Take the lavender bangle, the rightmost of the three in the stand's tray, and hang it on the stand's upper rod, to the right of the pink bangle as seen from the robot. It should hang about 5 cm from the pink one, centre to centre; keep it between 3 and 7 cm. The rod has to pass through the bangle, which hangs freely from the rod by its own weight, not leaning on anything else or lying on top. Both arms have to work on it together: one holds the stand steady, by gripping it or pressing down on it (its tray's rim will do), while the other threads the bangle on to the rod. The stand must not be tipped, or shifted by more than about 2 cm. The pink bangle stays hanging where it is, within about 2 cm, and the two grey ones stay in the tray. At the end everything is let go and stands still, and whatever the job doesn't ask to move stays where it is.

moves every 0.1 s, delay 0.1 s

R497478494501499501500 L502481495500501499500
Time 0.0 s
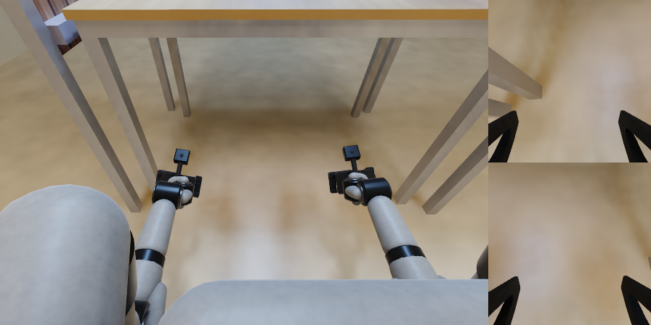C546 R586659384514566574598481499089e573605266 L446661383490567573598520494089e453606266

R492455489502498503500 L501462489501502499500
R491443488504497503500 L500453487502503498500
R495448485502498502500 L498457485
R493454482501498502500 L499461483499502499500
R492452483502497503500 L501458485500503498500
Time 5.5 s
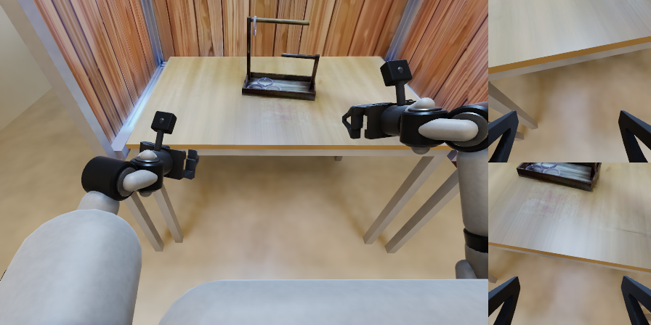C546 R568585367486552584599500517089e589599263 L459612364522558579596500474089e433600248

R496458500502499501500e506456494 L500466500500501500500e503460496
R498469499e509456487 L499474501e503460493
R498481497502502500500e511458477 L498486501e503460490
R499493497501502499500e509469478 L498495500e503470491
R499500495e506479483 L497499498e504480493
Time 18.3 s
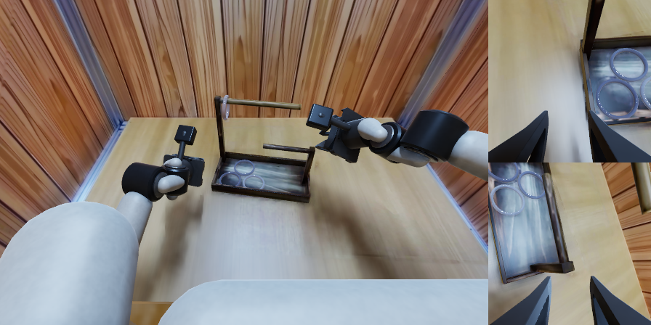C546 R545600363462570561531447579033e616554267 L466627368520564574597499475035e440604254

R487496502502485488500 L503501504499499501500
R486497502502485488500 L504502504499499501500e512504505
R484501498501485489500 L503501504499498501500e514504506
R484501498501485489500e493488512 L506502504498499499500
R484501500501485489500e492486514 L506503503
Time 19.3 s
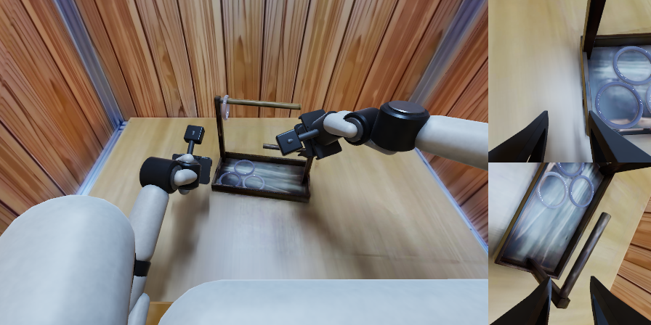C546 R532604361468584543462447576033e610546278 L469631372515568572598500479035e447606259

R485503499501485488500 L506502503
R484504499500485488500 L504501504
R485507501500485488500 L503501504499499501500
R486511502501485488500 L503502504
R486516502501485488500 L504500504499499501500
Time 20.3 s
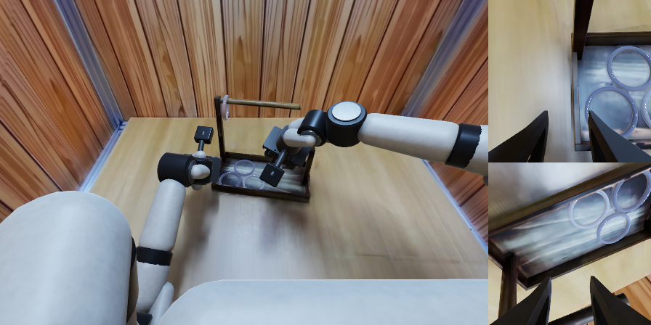C546 R521623364490594532410477538033e595550293 L475635375514572568598499481035e455607263

R490513504500491493500 L502500503
R490511503501492494500 L502499503499499501500
R491514504501490493500 L501499504
R491517503500491493500 L503499503
R492508501500495496500 Le508501501
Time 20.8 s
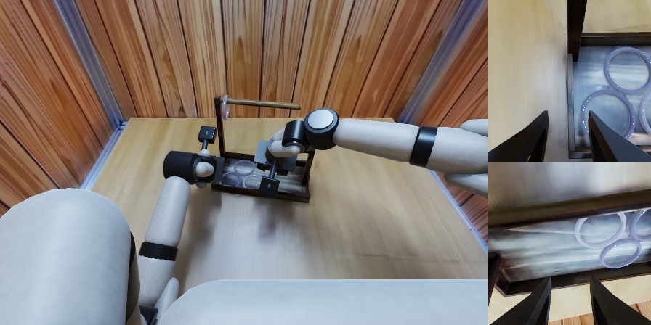C546 R518631366497595531403489524033e588554298 L476636376514573567598499481035e457607265

R493506500500495497500 L501499501e509501502
R494508501500495496500 L503500501499499499500
R495509501500495496500
R493506500500495497500 L501500500
R494506500500496498500
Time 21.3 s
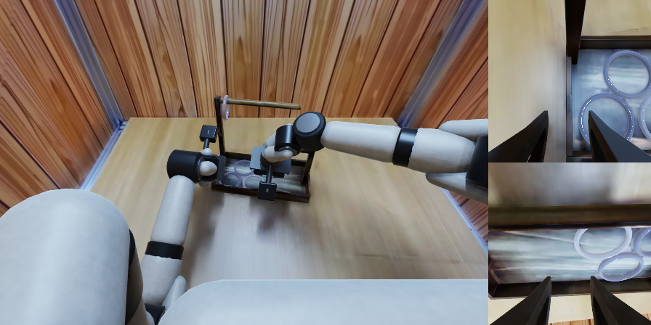C546 R517636367501595531401496516033e583555300 L476636377513573567598499482035e459607266

R495506501500496498500 L500500500
R495506501500496497500 L501500501
R495504500500497498500 L501500501499500500500
R495501499
R497500499 L500498500
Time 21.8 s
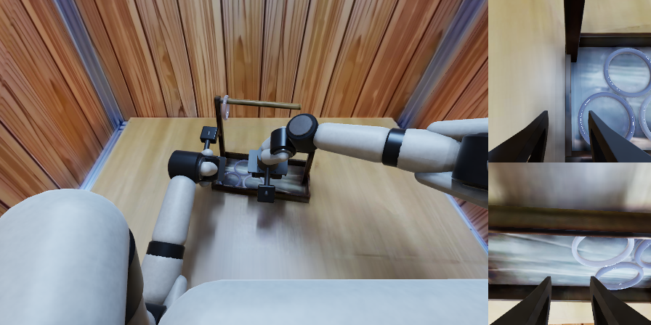C546 R515638368503595531401500511033e580556302 L477637377513574566598499482035e460607266

R498500499
R498500499
R498499499
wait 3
R500508502 L501505505
R500515505500499500500 L501511509499499501500
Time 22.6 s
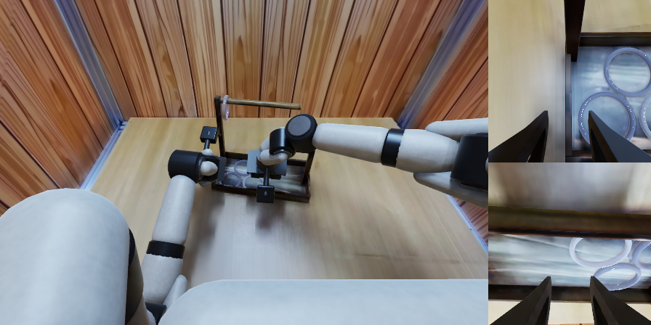C546 R515639368503595532400500510033e579556302 L477638377512574566598499482035e460607266

R500513502 L501508507
R499510501 L502504507
R498508503 L500504507
R499509502 L500506506
R499506501 L500504504
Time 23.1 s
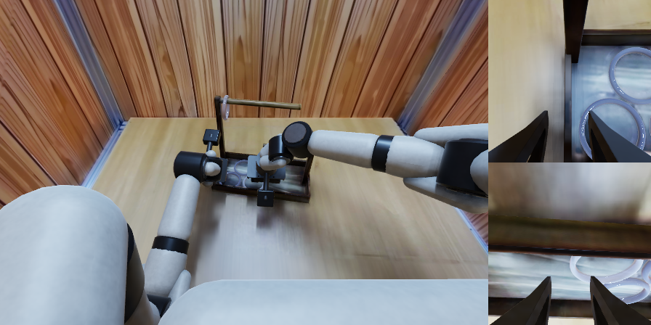C546 R515645369503595531400501509033e576559302 L477643379511575565599500483035e461607268

R499505501499500500500 L501502504
R499505502 L500502504
R499505502 L500503503
R500503501 L500501502
R499502501 L500501502
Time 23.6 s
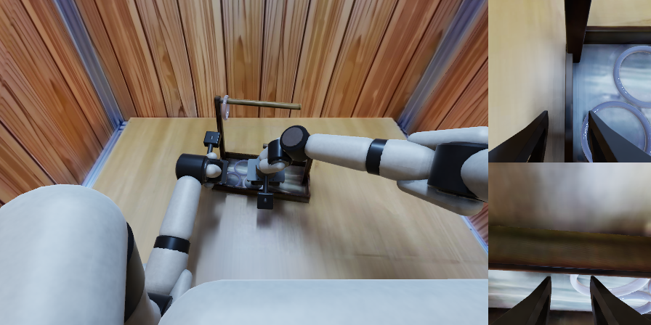C546 R515649370504595530400501508033e574561303 L477645380511575565599500483035e461607269

R500503502 L500502502
R500502501 L500502502
hold
R499498501 L501498502
R500498502 L501497502
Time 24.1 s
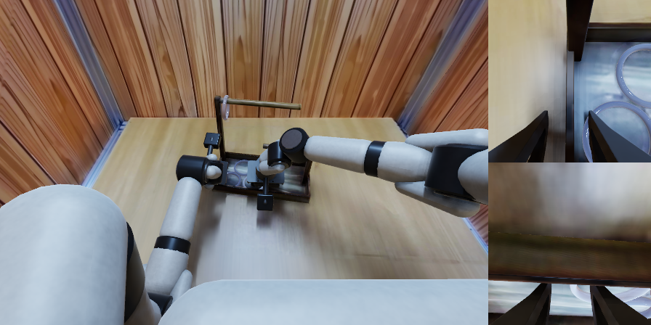C546 R515650370504595530400501508033e574561303 L477647381511575565599500484035e461607269

R500498502 L501498502
hold
hold
hold
hold
R500499500500500500466 L500499500500500500465
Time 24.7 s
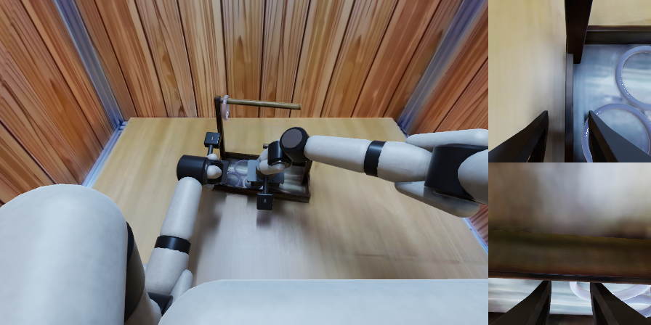C546 R515650370503595531400501509033e573561303 L477646381511575566599500483035e462607269

R500499500500500500466 L500499500500500500465
R500499500500500500482 L500499500500500500480
R500499499500500500494 L500499500500500500494
R500499499500500500494 L500499500500500500494
R500500499500500500494 L500499500500500500494
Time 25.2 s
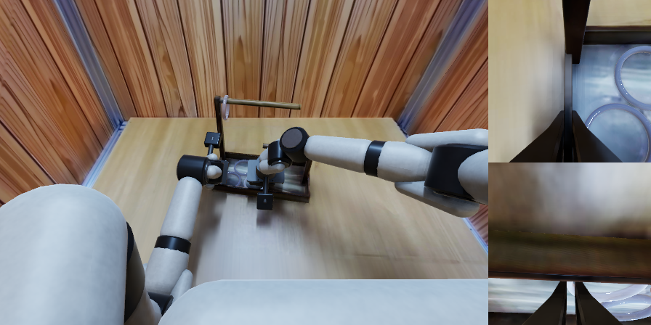C546 R515650370503595531400501509007e574561302 L477646381511575566599500483007e462606269

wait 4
R503493502503500499494
R505487505505500499494
R506479503505501500494
R508474500505502500494
R507470498504504503494
R507470495502505505494
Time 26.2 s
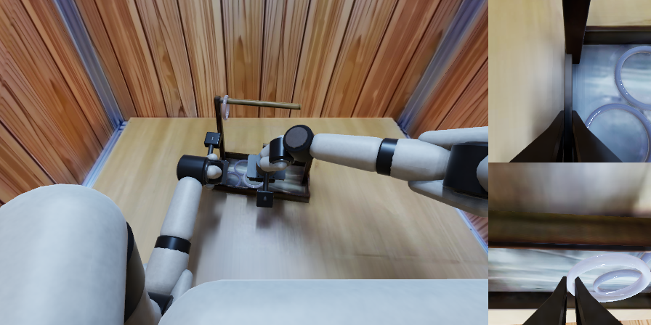C546 R514642370501593537401497510007e579559301 L477646381511575566599500483007e462606269

R509471492500507507494
R509470491500508510494
R509471489499510512494
R509470489498511514494
R509472491498511515494
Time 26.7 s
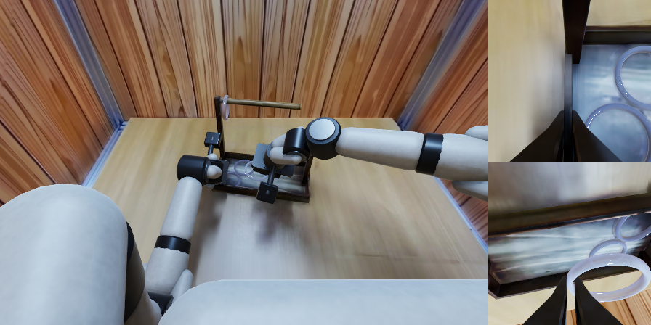C546 R516628363489592537405479523006e591553295 L477646381511575566599500483007e462606269

R509475492498511515494
R512481494497511515494
R512482496497511515494
R515484501498512514494
R515485503498511515494
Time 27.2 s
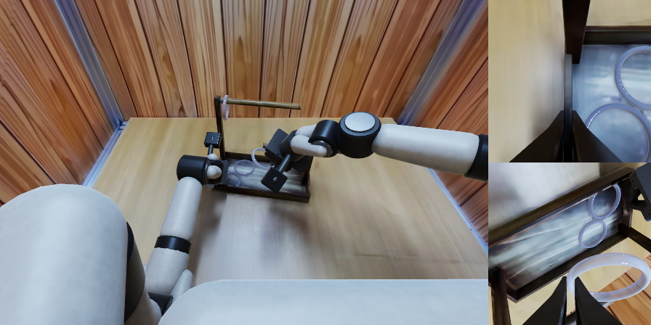C546 R519617360470588537421455541006e602550287 L477646381511575566599500483007e462606269

R516488505497511515494
R516488506497511515494
R515488505497511515494
R515488505497511515494
R516488505497511515494
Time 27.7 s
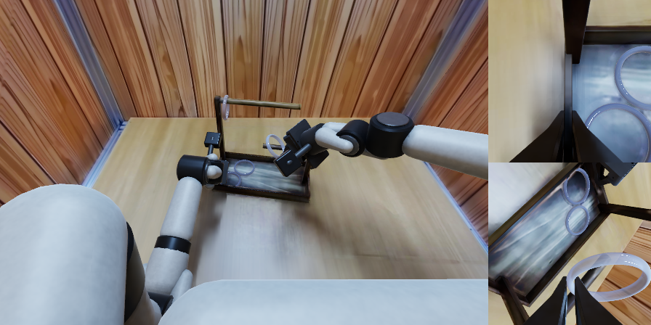C546 R525610362453578541446438556006e608549279 L477646381511575566599500483007e462606269

R516488505497511515494
R516488505497511515494
R515487505498510515494
R515487505498510515494
R514487504497510515494
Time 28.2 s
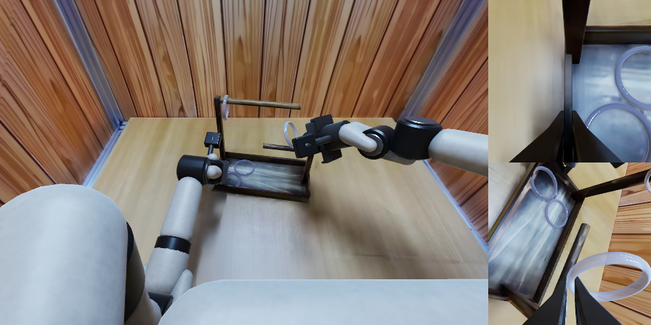C546 R532604365441565548477429567006e613547274 L477646381511575566599500483007e462606269

R513488505497510515494
R513487507498510515494
R512489511498510515494
R512491515497510515494
R511494519497510515494
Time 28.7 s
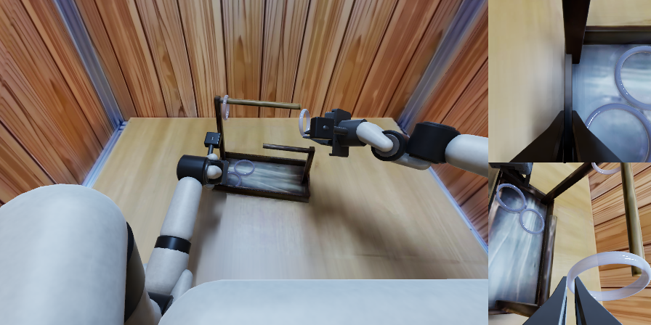C546 R538599369434549557510431571006e615548270 L477646381511575566599500483007e462606269

R507494519498509513494
R501495514499506510494
R499495512499504508494
R501496512500504507494
R500496511500503505494
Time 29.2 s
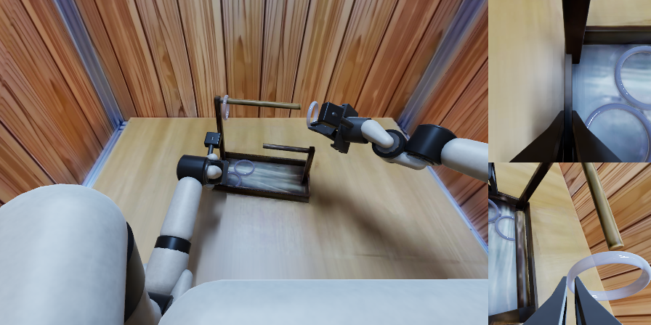C546 R542598376434539564532437571006e614552272 L477646381511575566599500483007e462606269

R499496509500502505494
R500495509500502504494
R500496508500502504494
R500496508499502504494
R500496508500502504494
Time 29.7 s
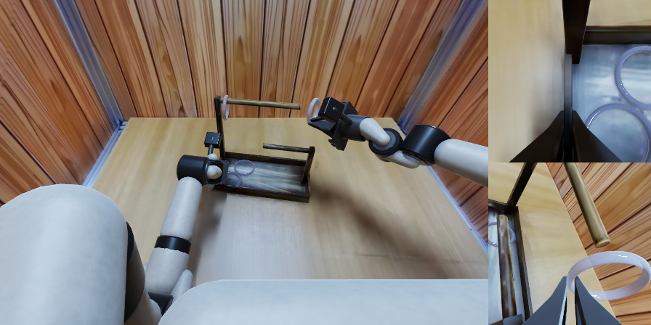C546 R542598380435535567539440570006e612556273 L477646381511575566599500483007e462606269

R499496505e498506500
R498497502
R499498500
R497497500
R497496500
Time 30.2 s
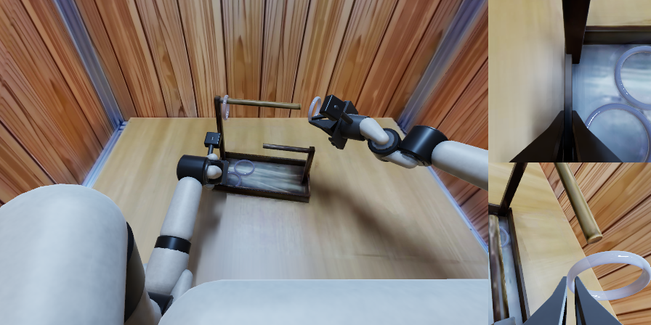C546 R543598382435534568542441569006e612558273 L477646381511575566599500483007e462606269

R498496500
R499497500
R499497501
R500497501
R500498500
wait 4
R493498501
R486497501499501499494
R478497501
